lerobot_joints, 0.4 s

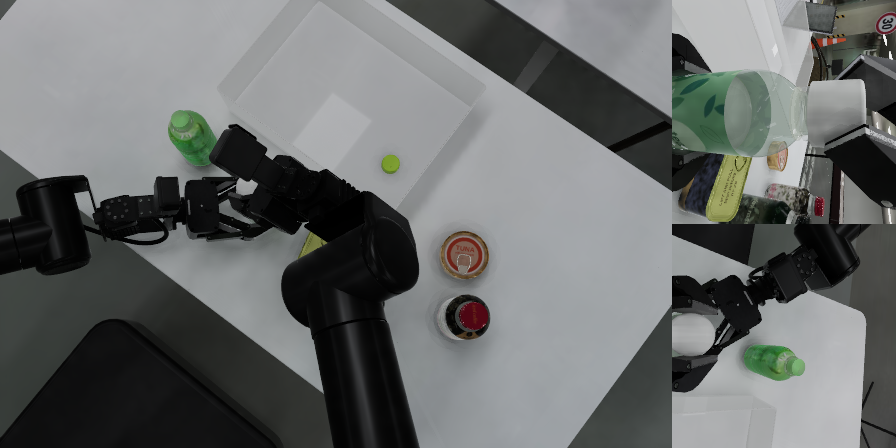R joints -72 -29 91 -76 -38 19 53, 499 11 190, -11 64 -76, 99 16 -1, 37. L joints -14 21 -45 -69 23 -9 -11, 504 3 59, 67 -69 -26, -72 -70 0, 58. Camera 409 -205 1027, 14 11 -98, 61 -80 0
{"right_j1.pos": -72.4, "right_j2.pos": -28.6, "right_j3.pos": 90.6, "right_j4.pos": -76.2, "right_j5.pos": -37.5, "right_j6.pos": 19.5, "right_j7.pos": 53.1, "right_grip.pos": 34, "left_j1.pos": -13.8, "left_j2.pos": 21.0, "left_j3.pos": -45.1, "left_j4.pos": -69.2, "left_j5.pos": 23.1, "left_j6.pos": -9.2, "left_j7.pos": -10.7, "left_grip.pos": 54}

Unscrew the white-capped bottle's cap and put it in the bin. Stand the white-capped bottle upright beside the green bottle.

{"right_j1.pos": -74.4, "right_j2.pos": -27.0, "right_j3.pos": 91.2, "right_j4.pos": -73.0, "right_j5.pos": -36.3, "right_j6.pos": 15.4, "right_j7.pos": 58.7, "right_grip.pos": 0, "left_j1.pos": -13.9, "left_j2.pos": 21.0, "left_j3.pos": -45.1, "left_j4.pos": -69.2, "left_j5.pos": 23.1, "left_j6.pos": -9.2, "left_j7.pos": -10.6, "left_grip.pos": 16}
